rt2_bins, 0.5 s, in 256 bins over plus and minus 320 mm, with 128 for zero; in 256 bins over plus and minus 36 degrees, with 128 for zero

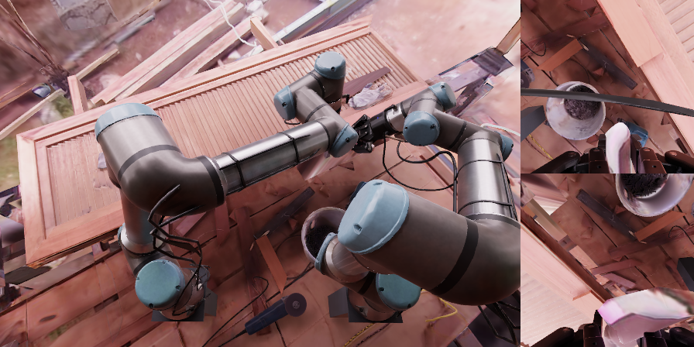R 444 -236 688, 8 60 -80, -99 14 0, 35. L 453 -167 693, -2 -13 -99, 99 -14 0, 28. Camera -109 33 1491, 48 2 -88, 0 -100 -2

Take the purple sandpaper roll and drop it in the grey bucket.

0 128 128 128 128 128 128 255 128 128 128 128 128 128 58
